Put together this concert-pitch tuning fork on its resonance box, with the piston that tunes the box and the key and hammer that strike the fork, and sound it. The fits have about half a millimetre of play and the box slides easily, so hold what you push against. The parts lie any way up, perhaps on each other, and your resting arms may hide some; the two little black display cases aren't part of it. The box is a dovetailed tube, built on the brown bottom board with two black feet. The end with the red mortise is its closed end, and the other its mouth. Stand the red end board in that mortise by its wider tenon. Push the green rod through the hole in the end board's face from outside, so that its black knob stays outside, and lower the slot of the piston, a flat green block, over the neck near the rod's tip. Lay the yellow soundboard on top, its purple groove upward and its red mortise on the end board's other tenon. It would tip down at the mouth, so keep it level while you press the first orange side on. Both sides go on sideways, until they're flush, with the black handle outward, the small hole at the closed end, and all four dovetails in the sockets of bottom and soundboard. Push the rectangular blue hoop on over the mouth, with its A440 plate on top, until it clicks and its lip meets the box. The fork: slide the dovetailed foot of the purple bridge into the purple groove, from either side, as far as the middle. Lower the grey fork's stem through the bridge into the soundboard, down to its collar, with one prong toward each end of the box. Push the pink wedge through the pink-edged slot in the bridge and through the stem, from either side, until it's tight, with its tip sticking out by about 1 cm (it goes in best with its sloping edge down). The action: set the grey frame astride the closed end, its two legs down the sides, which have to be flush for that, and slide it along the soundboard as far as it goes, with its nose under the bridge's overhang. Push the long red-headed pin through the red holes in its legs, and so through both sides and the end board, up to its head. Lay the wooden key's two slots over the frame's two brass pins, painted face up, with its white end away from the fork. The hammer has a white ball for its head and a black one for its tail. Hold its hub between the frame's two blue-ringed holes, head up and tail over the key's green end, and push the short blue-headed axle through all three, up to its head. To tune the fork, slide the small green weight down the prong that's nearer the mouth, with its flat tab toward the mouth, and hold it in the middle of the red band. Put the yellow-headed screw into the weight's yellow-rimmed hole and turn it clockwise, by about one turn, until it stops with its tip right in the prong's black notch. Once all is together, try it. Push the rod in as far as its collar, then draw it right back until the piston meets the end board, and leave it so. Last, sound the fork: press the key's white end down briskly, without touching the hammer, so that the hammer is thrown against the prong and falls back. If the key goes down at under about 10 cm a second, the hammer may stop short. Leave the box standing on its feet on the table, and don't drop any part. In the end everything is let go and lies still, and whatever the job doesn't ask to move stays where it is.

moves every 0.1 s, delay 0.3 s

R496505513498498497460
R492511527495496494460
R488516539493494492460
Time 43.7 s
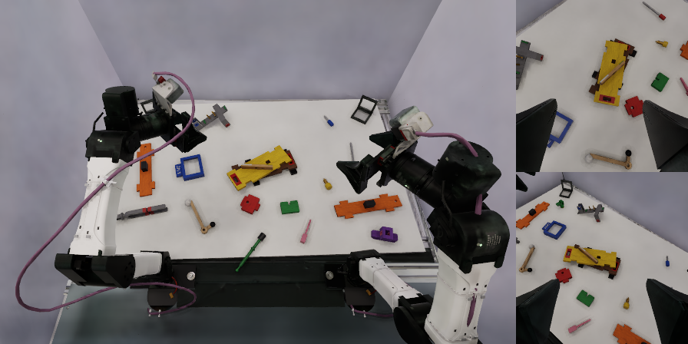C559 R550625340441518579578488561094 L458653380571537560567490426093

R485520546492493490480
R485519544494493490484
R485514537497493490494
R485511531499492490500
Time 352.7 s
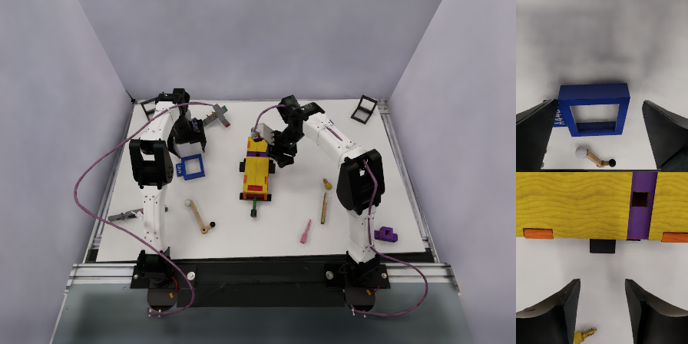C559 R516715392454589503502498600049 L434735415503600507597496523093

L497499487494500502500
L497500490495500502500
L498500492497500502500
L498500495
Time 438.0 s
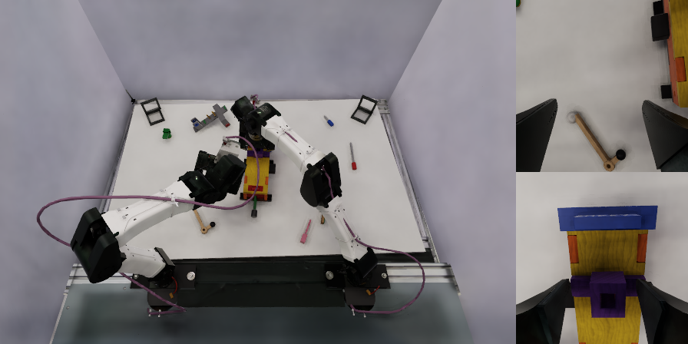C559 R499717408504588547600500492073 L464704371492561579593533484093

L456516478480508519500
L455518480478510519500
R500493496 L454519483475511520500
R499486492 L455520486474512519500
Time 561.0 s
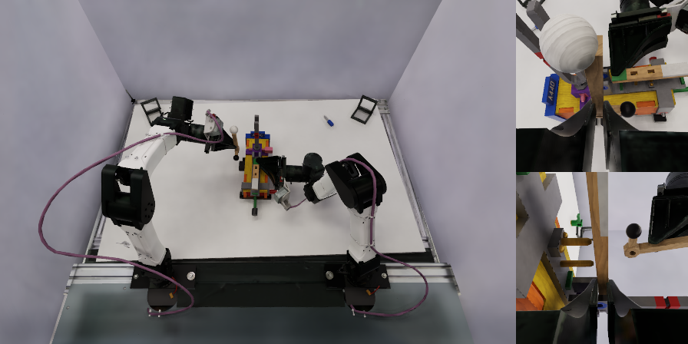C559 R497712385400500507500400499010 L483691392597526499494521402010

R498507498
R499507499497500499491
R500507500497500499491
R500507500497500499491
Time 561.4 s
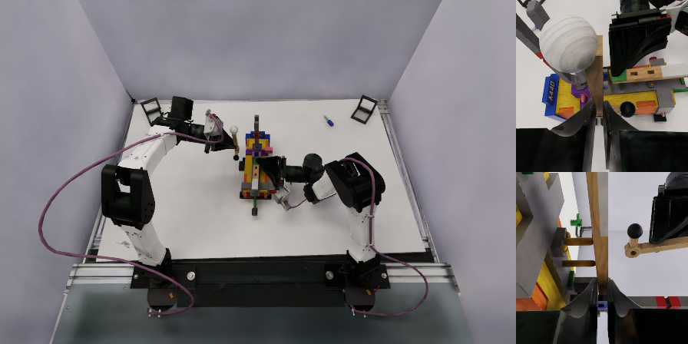C559 R497712386400499507501400498010 L483691392597526499494521402010

R500506500497500499491
R500506500497500499492
R500506500
R500505500
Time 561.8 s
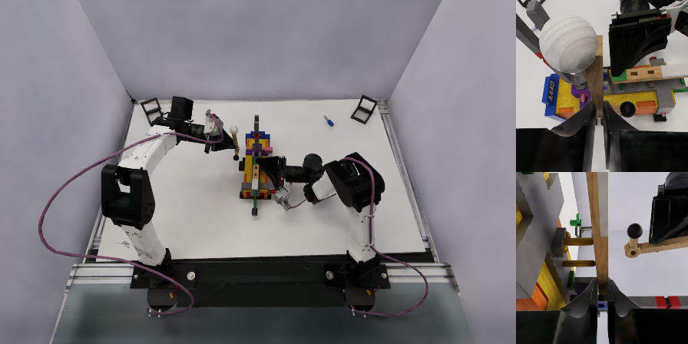C559 R497712386400499507501400498010 L483691392597526499494521402010

R500505500
R500505500
R500505500
R500504500
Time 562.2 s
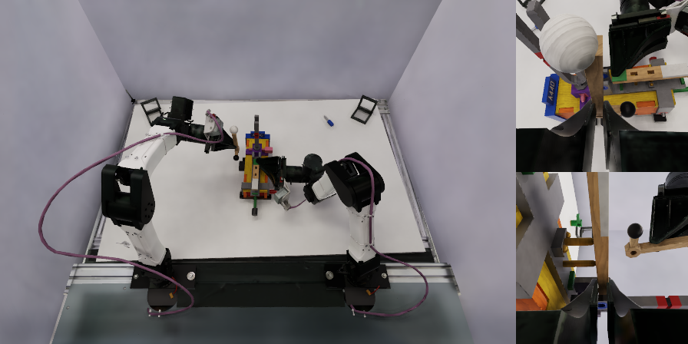C559 R497712386400499507501400498009 L483691392597526499494521402010

R500504500
R501505500
R500505500
R500504500
R500504500
R500505497499499499492
R499505494498497498492
R499505494498497498492
R499505494498497498492
R500506495499498499492
R500507495499499499492
R500508496
R500509497499500499492
R501509497
R500509497498500498492
R501509497497500498492
R500509497497500498492
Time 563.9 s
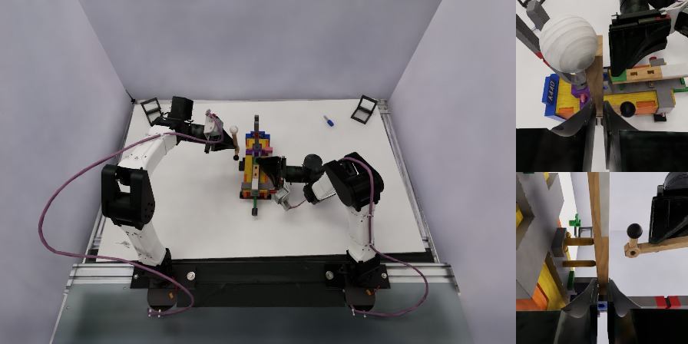C559 R497712386400498507502400497009 L483691392597526499494521402010

R500509496497500498492
R500509497497500498492
R501509497497500498492
R500509497497500498492
R500509497497500498492
R500509497497500498492
R500509497497500498492
R500509497497500498492
R501509497497500498492
R500505497499500499492
R500500498501500500492
R499500497502499500492
R499500495502498500492
R499500495
R499500495
R499500495
R499500495
R499500495
R499500495
R499500495
R499500495
R499500496
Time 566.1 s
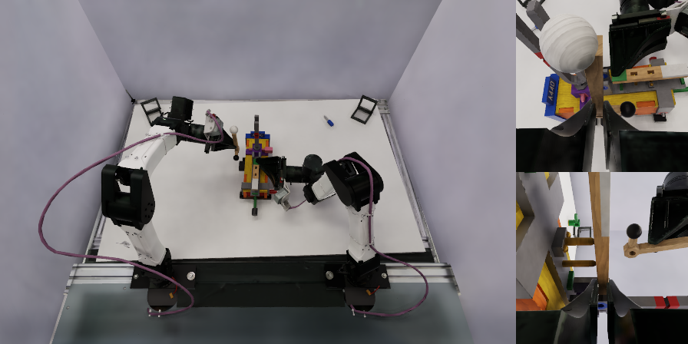C559 R497712386400498507502400496009 L483691392597526499494521402010

R499501496
R499501497
R499501497
R499501497
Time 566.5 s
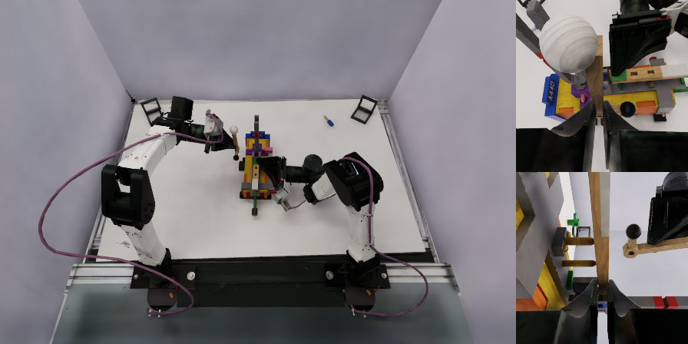C559 R497712386400498507502400495009 L483691392597526499494521402010

R499501497
R499501497
R499501497
R499501497
R499501498
hold
R500489502503500502492
R500483502505499503492
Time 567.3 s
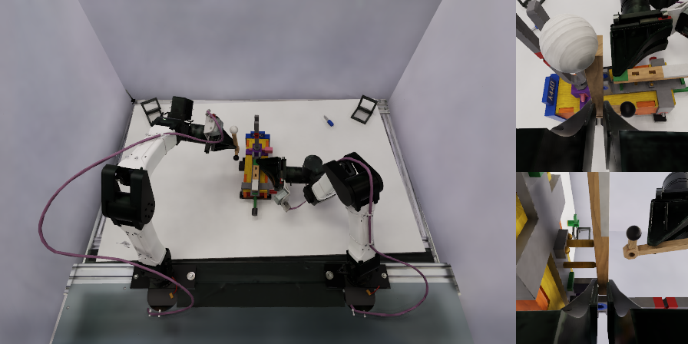C559 R497715384400500506500400499009 L483691392597526499494521402010

R500483501505499503492
R500484502505500503514
R500484501505499503510
R500484502505500503509
R500487505503502502500
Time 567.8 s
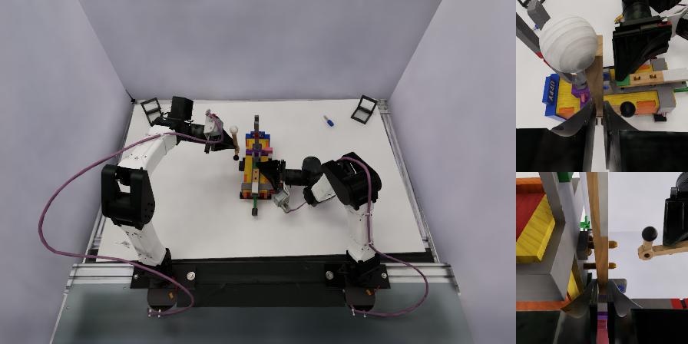C559 R497717384400501506499400501010 L483691392597526499494521402010

R501488508503504502500
R501490508503504502500
R505494507502503501500
R509498507501503501500
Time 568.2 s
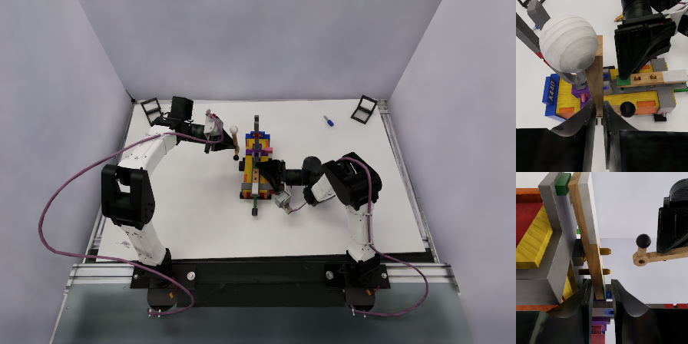C559 R497715382400500502500400499020 L483691392597526499494521402010

R517499507501503500500
R523500505
R533501504
R540502500
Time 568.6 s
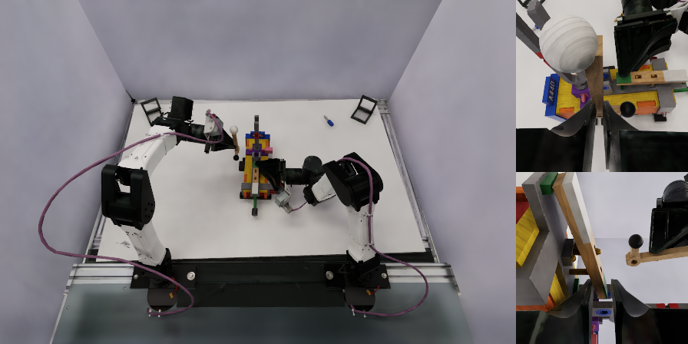C559 R497713382400498502502400496020 L483691392597526499494521402010

R544501501496502499500
R546498504493503499500
R538497505492502499500
R529503514486505500500
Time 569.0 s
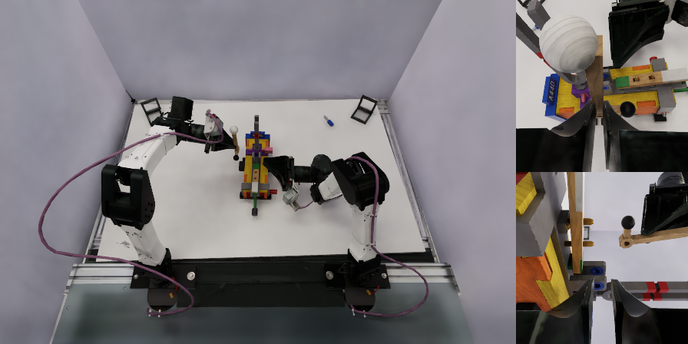C559 R505711385400498505502400494020 L483691392597526499494521402010

R521513522479508500500
R519521532473511500500 L507501500
R521522542471514501500 L514501500
R524523547469517501500 L520502500
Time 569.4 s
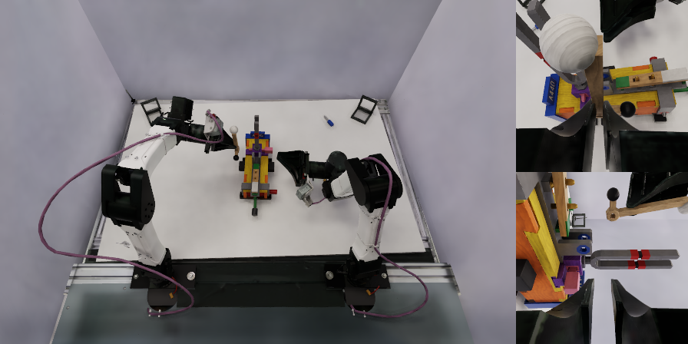C559 R516707388400497509503400497020 L483691392597526499494521402010

R526527547467518502500 L524502500
R527532546466519503500 L525500501
R529534545466519503500 L524498504
R531535544466520504500 L523499505
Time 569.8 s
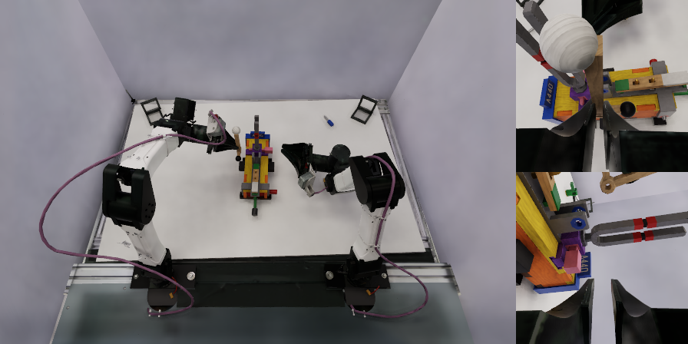C559 R520706397402497518506401514020 L485692392597526499493520402010

R532534543466520504500 L523500506
R533534541467520505500 L523504506
R534535539467520505500 L522506507
R535536537467520506500 L516507508
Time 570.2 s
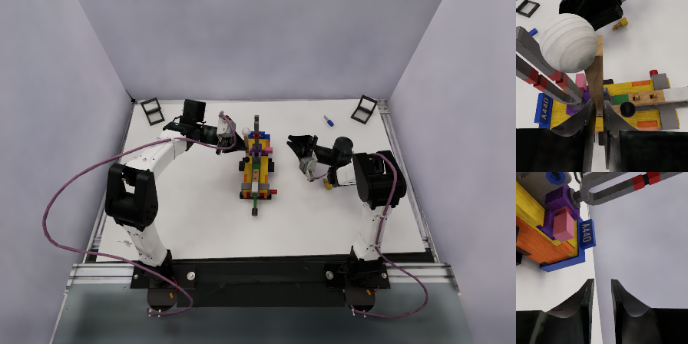C559 R526708408405499533513407535020 L492693391597526498492520402010

R537537535467520506500 L510508508
R538536534468520507500 L505509507
R539536532469520508500 L503509506
R539536529469520508500 L503510505
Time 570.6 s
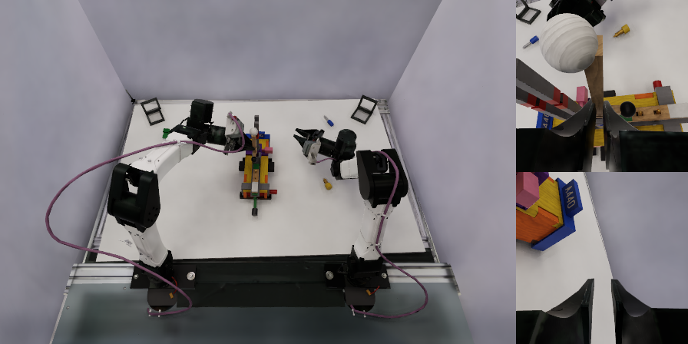C559 R534711419412503547525418552020 L498692391597525498492522403010

R539536527470520509500 L502509504
R540535525471521509500 L502506503
R541534524471521509500 L501502501
R542534522472521510500 L501498500
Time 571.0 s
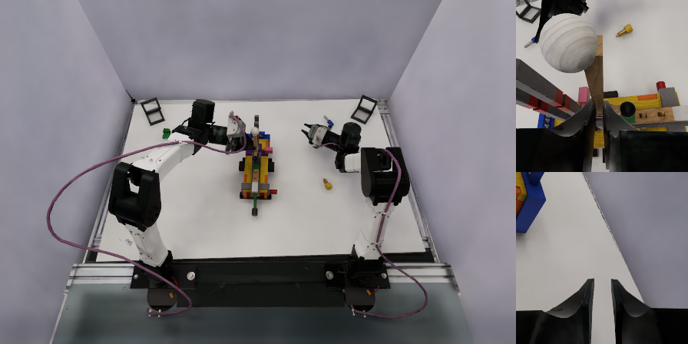C559 R543713428420508559540433563020 L499693392597526499494521403010

R542533521472521510500 L501498499
R543533519473522510500 L500498499
R543534517473522511500
R543533515474522511500
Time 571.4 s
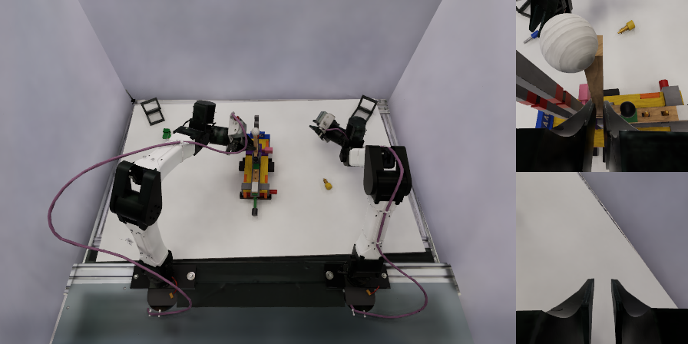C559 R552716435429513570556451566020 L499695393596526500495521402010

R544533514475522511500
R534531509480517508500
R532529507481516508500
R529528504482514507500
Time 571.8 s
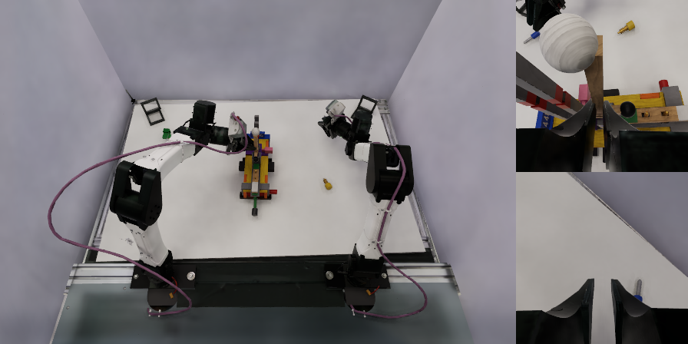C559 R563718441443522579574472561020 L499695393596526500495521402010

R530527505483514507500
R526524504487512505500
R524525502488511505500
R521525501489509504500
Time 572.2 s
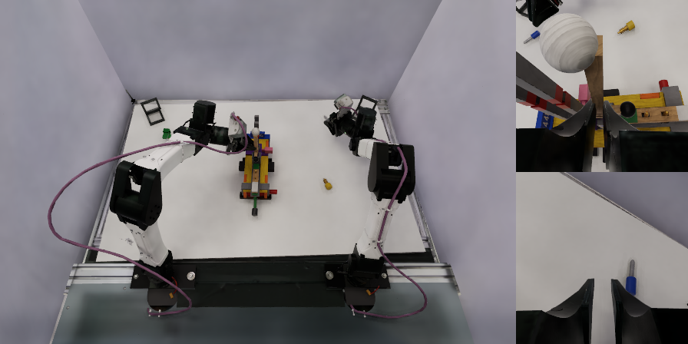C559 R569720443451527582583485554020 L499695393596526500495521402010

R520523502490509504500
R522522503490509503500
R522521503491509503500
R522521503491509503500
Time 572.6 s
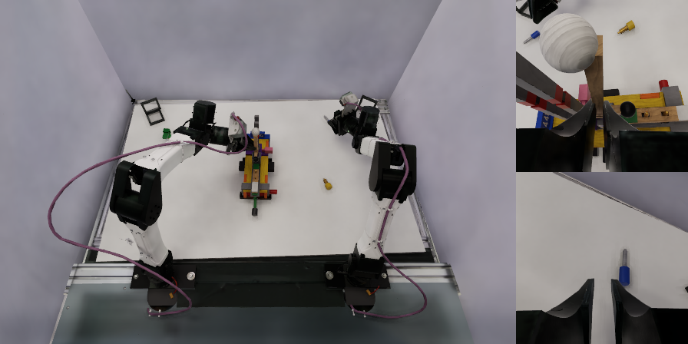C559 R573721444455531584587492549020 L499695393596526500495521402010

R520521502491508502500
R517521501492506501500 L501498500
R514520500494504501500 L501498500
R512520499495503500500 L501498500
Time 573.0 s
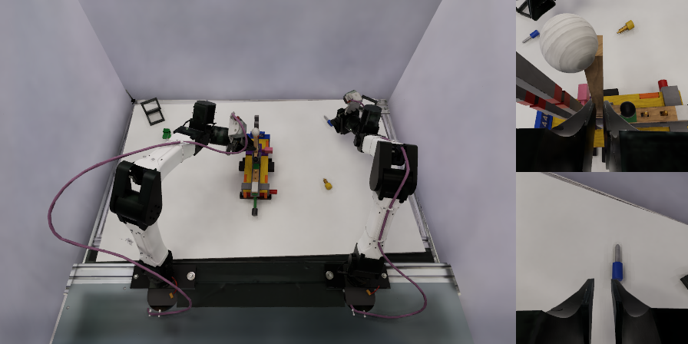C559 R576721445459533585590497544020 L499695392596526500494520402010

R511520499495503500500
R511520499495503500500 L500498500
R510518499496502499500 L500498500
R507511500
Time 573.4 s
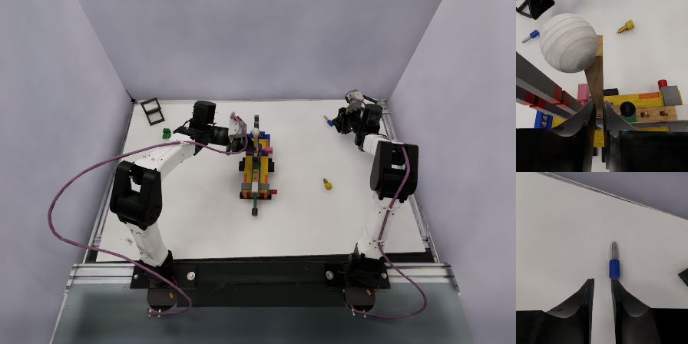C559 R577722445461534585591499542020 L499695392596527500494520402010

R503502501
R500496502
R499495502
R499497501
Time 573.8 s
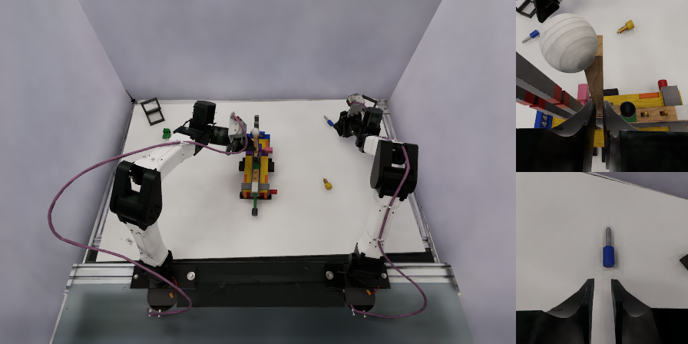C559 R580728444463539585592501540020 L499695392596527500494520402010

R499497501
R498497501
R498497500
R498498500
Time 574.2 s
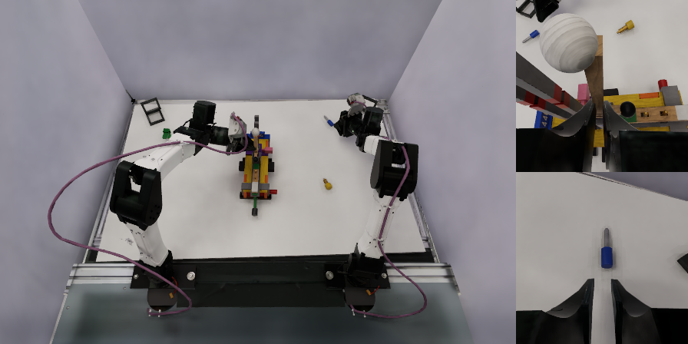C559 R580727444463538585592501539020 L499695392596527500494520402010

R499498500
R498498500
R498498500
R499498500
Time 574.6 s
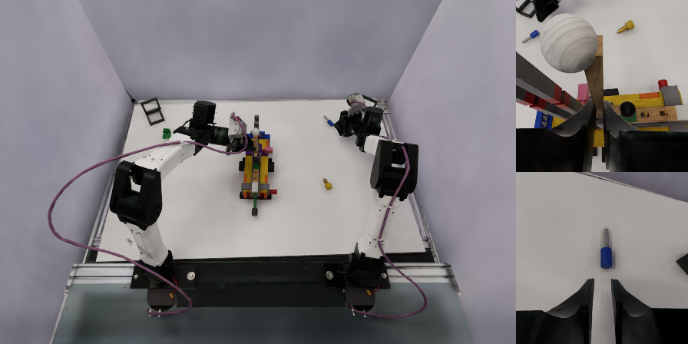C559 R580727445463538585592500540020 L499695392596526500494520402010

R500498500
hold
R499498500
R499498500
hold
R497506508500501501519 L501500500
R495513515500501501519 L501501499
R495514516500501501514 L501501499500499499490
R494521517 L501503499
R492524514 L501504499
R491521515 L500508498
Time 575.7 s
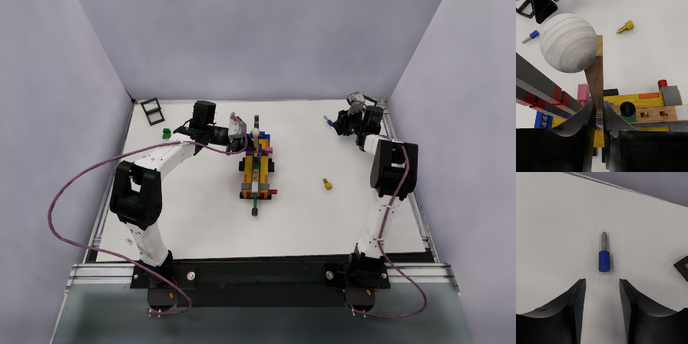C559 R581727447463537585592499540038 L499695392596526500494521402010

R492518514 L500510497
R494514509 L499510497497499501490
R495513508 L499512496497499501490
R495512508 L499513496497499501490
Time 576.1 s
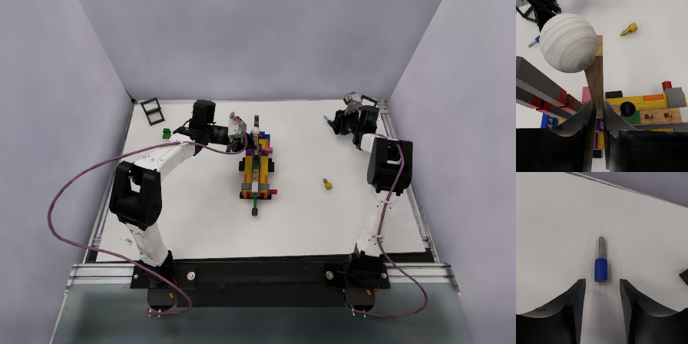C559 R579732451463538585592499540038 L499694393597525501495524403010

R494513508 L499514496497499501490
R493514508 L500513497497499501490
R493515507 L500513498497499501490
R493514507 L500513498497499501490
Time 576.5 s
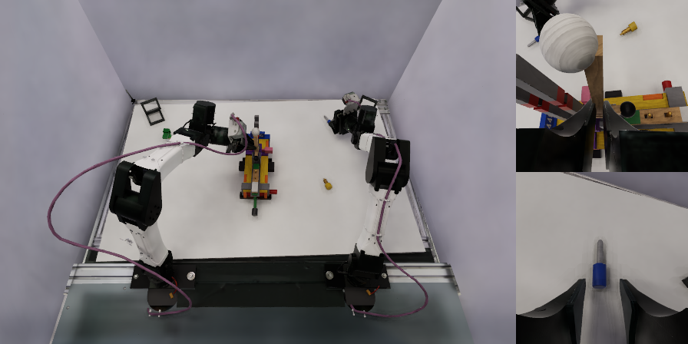C559 R579733453463537585592499540038 L499695393597525501495524403010

R495512505 L499514498497499501490
R495510504 L499514497496499501490
R496509503 L499513497496499501490
R496508503 L499513498496499501490
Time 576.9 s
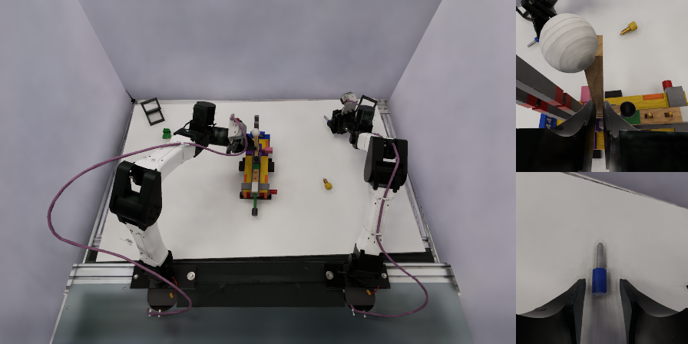C559 R578735454463537585592499540038 L499695393597525501495524403010

R496509502 L499513498496499501490
R496510502 L499511498496499501490
R496509501 L500508499497499501490
R497506501 L500505500
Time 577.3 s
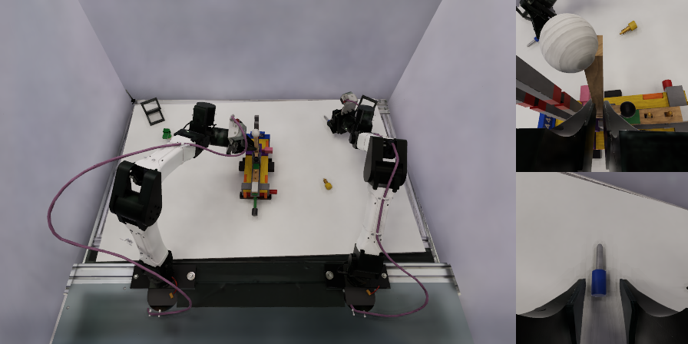C559 R578735455463537585592499540038 L499696392597525501495524403010

L500504501
R501497501 L500504501
R501497501 L500503501
L500503501
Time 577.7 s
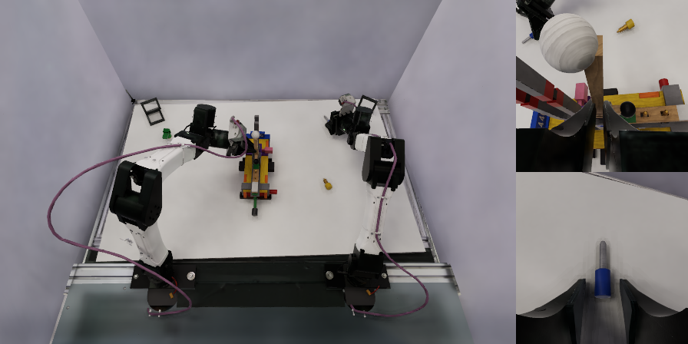C559 R577738455463538585592501539038 L499697392597525500495522403010

L500503501
L500503502
L500503501
L500503501
L500503501
L499503501
L499502501
hold
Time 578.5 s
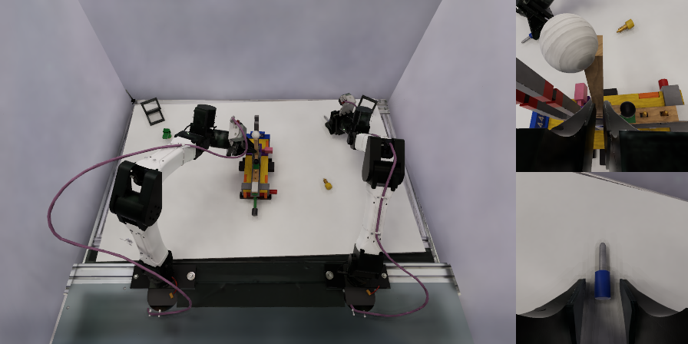C559 R577738455463538585592501539038 L499697392597525501495521402010

hold
hold
hold
hold
hold
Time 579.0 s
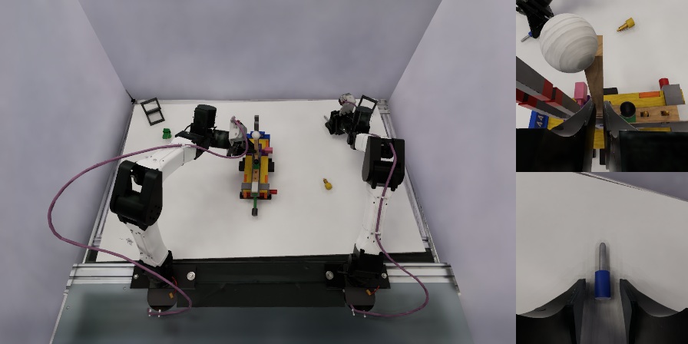C559 R577738455463538585592501539038 L499698392597526501495521402010

R501499500501500499462
R501499500501500499462
R501499500501500500475
R501499500501500500486
R500500499500500500486
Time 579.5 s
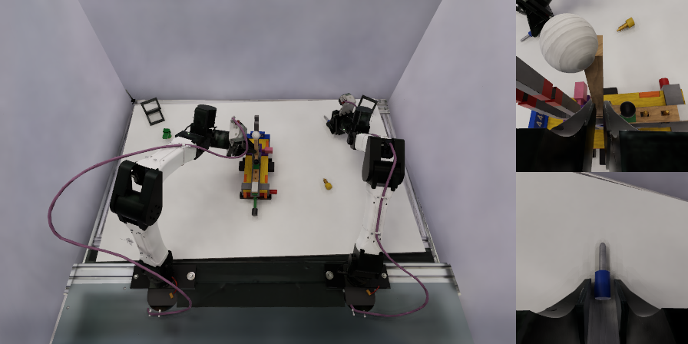C559 R577738455464538585592501539021 L499698392597526501495521402010

R500500499500500500486
R500492499 L500502500
R500485499 L500504500
R500484499 L500504500
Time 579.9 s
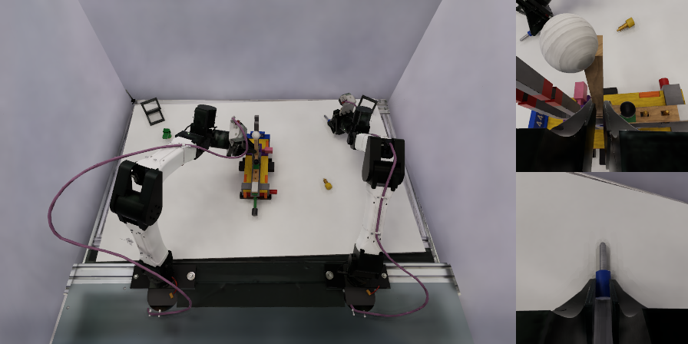C559 R577737455464537585592501539015 L499698392597526501495521402010

R500479498 L500505500
R500474499 L500506500
R500472499 L500506501
R500472500 L501505501
R500476500 L501504502
R499481500 L501504502
